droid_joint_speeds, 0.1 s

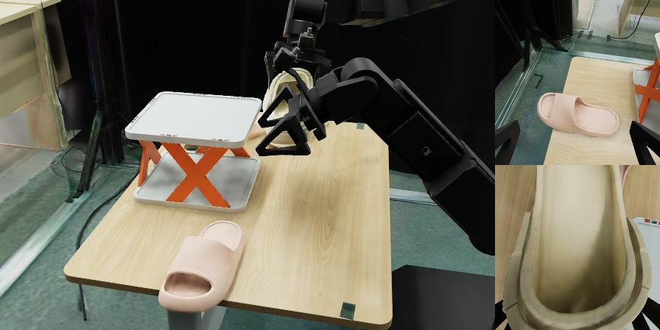R joints -64 25 66 -83 -58 48 67, 460 -16 252, 9 43 -90, 97 16 18, 87. L joints 14 -6 5 118 1 6 -75, 462 276 286, 83 14 -53, 17 -99 0, 99. Camera 321 1030 653, 19 -85 -48, -98 -22 0

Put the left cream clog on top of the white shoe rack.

[-0.01, 0.04, -0.27, -0.21, 0.03, -1.44, 0.51, 0.30, 0.00, 0.00, 0.00, 0.00, 0.00, 0.00, 0.00, 0.01]
